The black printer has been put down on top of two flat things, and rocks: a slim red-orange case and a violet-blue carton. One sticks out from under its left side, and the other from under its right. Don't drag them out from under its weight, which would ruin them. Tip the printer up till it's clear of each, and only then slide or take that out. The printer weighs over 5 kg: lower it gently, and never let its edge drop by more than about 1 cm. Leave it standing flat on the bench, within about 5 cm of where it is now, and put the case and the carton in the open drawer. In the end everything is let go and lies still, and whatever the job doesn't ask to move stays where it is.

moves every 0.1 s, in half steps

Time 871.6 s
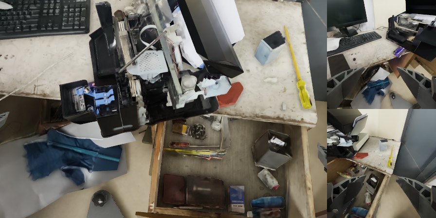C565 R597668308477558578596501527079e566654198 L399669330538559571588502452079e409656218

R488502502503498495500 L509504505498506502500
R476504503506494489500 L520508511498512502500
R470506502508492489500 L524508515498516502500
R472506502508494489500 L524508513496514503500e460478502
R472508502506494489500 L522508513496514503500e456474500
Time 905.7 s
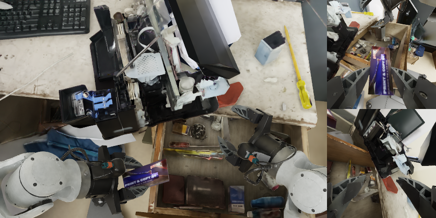C565 R540680324445546570531434568080e557658202 L490686291570569518528497404045e376624242

R511498508492502503500 L526504500
R511498508492500503500 L530504498
R512496510492500503500 L530504500498502500490
R514498510492500503500 L530504500
R512496510495500505500 L531502502
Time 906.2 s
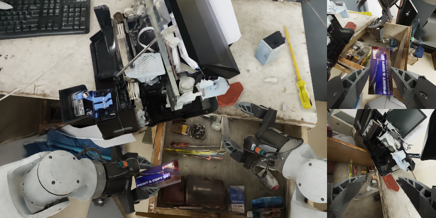C565 R542680325443549566533440573080e560659207 L497687291570570517527496404045e381632244

R514498510492500503500 L530502500500502500490
R509498509494500503500 L524504501
R510496511494498501500 L522506501498502500490
R510498511492498499500 L527508502
R508496515492496499500 L529508504
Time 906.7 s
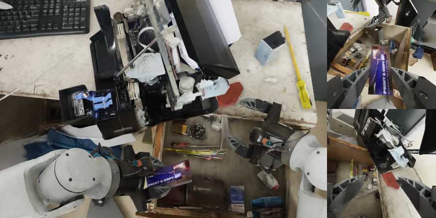C565 R545680327442553561532446578080e563658212 L504688291570570515526495404045e387639246

R506498513492496501500 L529508504498502500490
R508498515492496499500e538488523 L527510504
R508498513492496499500e544484522 L529508506500502502490
R510500513492496497500 L529510502
R508500511494496499500 L525506503500502500490e518508524
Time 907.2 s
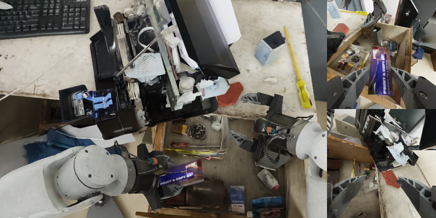C565 R546681330440558555529452583080e571656218 L511690292570570514525494403045e393644250

R506498513494496501500 L523510505e516504526
R506500515492496499500e534482525 L525510508498502500490
R505500518492496499500e540476527 L527510506
R508502517492496497500 L527512506498502500490
R507500517492496499500 L527512504
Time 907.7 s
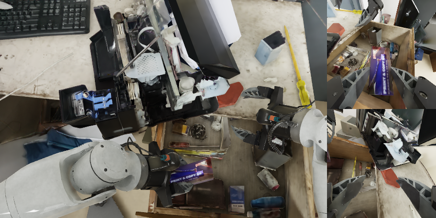C565 R548681333438563548525458587080e577652225 L517692294570570512523493403045e399646255

R505498518492496499500 L527512504500502502490
R507500517492496499500e533474530 L527512504
R504498516494496499500e536472523 L523510505498502500490e518500524
R510502515492496497500 L519514505498502502490e516498528
R505502518492496499500 L519518507
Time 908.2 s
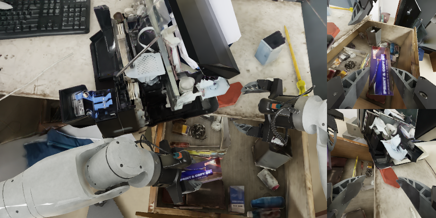C565 R549682336437567540521465591080e582647232 L523695295569571510522493403045e404648260

R505500521492496499500 L523520503498504502490
R505500520492496499500e524470537 L523520505
R505498521492496499500e527466536 L523520507498502502490
R511502519490496497500 L523520503497502505490
R507500519490496499500 L521520505
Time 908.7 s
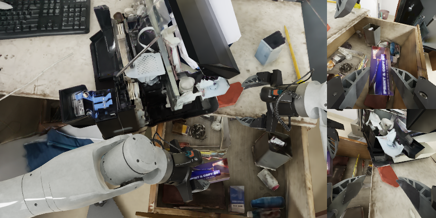C565 R551683340436571531516473595080e586642241 L529700296568573507520491403045e410650263

R505498521492496499500 L514524502499502504490e518496524
R503498522492496499500e512468539 L506530499495502509490e516494524
R503500522492496499500e514464540 L502532500495502511490
R511502521492496497500 L502530500495502511490
R507500519492494499500 L501532496495502511490
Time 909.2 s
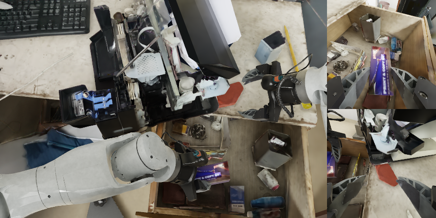C565 R552684344436573522512481597080e586636251 L530707296562578504520489403045e415649267

R503498522492494499500 L504530497497502508490
R503498522492496499500e498466543 L502530498495502509490e517494520
R503498522490496499500e498460545 L500530498495502511490e515490522
R511502523489496495500 L498530500497502510490
R505498523492496497500 L497530496497500507490
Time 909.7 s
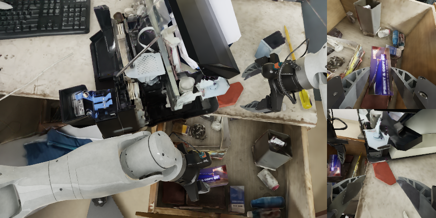C565 R553685348436576512507490599080e583629263 L530714296556583500520487403045e419648271

R501498522492496499500 L497528496497500507490
R503498520492496499500 L499524496497502507490e512492516
R500496516494498499500e487464536 L501518496e509490519
R499496510e503472518 L499516504
R508500503 L500518500
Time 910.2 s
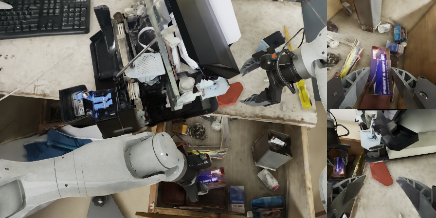C565 R553685351436577506504495600080e580623271 L530719296553585499520486403045e421647274

R506500501 L500518498
R501498504 L502516498
R501498504 L501514496e504492512
L501512496e504490514
Re510484501 L498512500
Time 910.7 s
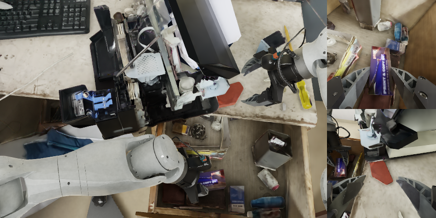C565 R553685352436576507505495600080e580622271 L530722296554584498520486403045e421647275

Re510482503 L496512501
R510504497 L498512498
L500512498
L502512498e506494511
L501512496e506492511
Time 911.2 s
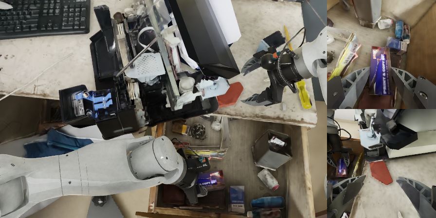C565 R553685351436577506504495600080e581620271 L530725296554584498520486403045e422646276

L498512500
Re508484503 L500512500
Re508482503 L502512498
R508502499 L502512498
L502508498500500502517
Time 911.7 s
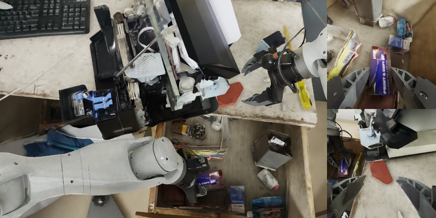C565 R554685351437577507505495600080e582619271 L530727296553585499520486403046e423646276

L499504496500500502517
L499502496500500500514
L499502496
L500502498
Le503496506
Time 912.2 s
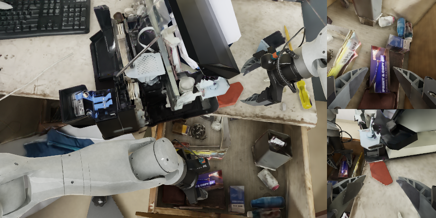C565 R553685351436577507504495600080e582618271 L530727296553585499520486403061e423646276

hold
hold
hold
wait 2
L501474506
L501446510
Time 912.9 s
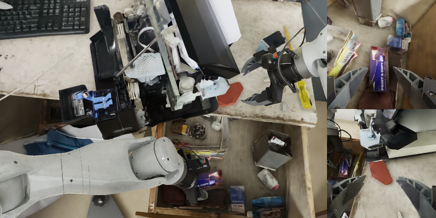C565 R554685351436577507505495600080e582618271 L530724296552585498520486403061e422645277

L505428518509502495517
L504428516517502492517
L501434510527502488508
L503436508532504483500
L500440502532504481500
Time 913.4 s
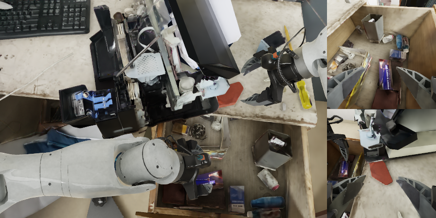C565 R554685351436577507505495600080e582618271 L530706301561577516518506402078e414642277

L496442503532504483500
L488448502532504485500
L484450504532504485500
L479462505532502495500
L475468506535500503500
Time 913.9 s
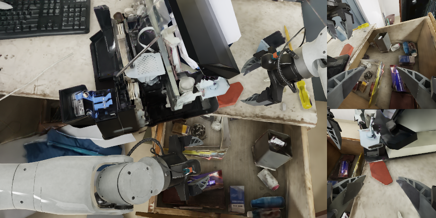C565 R554685351436577507505495600080e582618271 L527693304569562537518536408078e404639273

L471470506535500507500
L467474509535500507500
L463474511535500507500
L459480512535500507500
L459478512535500507500
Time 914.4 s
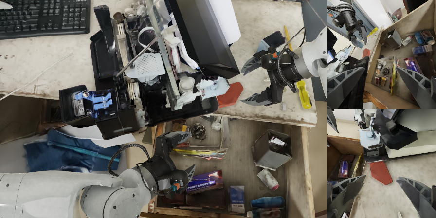C565 R554685351436577507505495600080e582618271 L518686308565549558515566426078e398635271

L457480512536500509500
L460480514535500507500
L458484514535498507500e477494481
L456492514534496511500e481498479
L452502515530494514500
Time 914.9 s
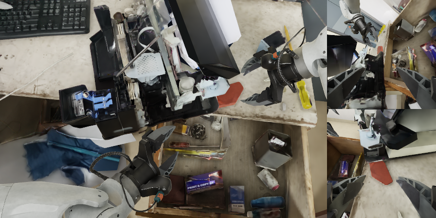C565 R554685351436577507505495600080e582618271 L508680312562533572511586451078e393633268

L450506519529492518500
L447512522525488523500
L448518520525486523500
L449522522527484520500e501520478
L467534521525486521500e517536479
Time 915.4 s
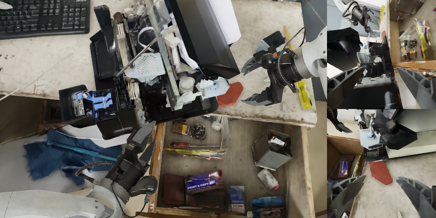C565 R554685351436577507505495600080e582618271 L494683319546520586496598479078e393636265

L479544523525484523500
L494536529521488517500
L503530532514490512500
L499516522507494507500e513532466
L495512519501494504500
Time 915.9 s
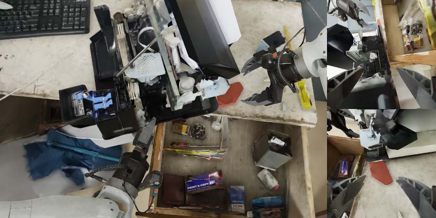C565 R554685351436577507505495600080e582618271 L493689326537513592486599492078e399645260

L499504524
L504498528502496502500
L501498518e507510491
L500500514502498502500e506512485
L498506512
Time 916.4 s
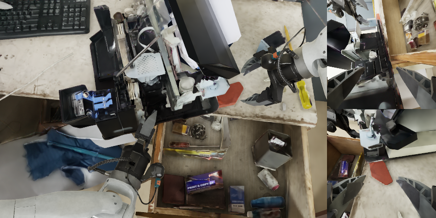C565 R554685351436577507505495600080e582618271 L494689331535511593484599494078e401646259

L500504512
L501502510500498500500
L502500512502498502500e506510487
L502500512e506512483
L497504508
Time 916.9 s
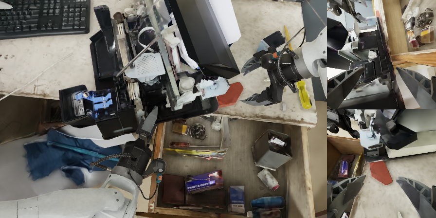C565 R554685351436577507505495600080e582618271 L494689333534510593483598495078e402648257

L499502506
hold
Le503506492
Le503506492
L498504498
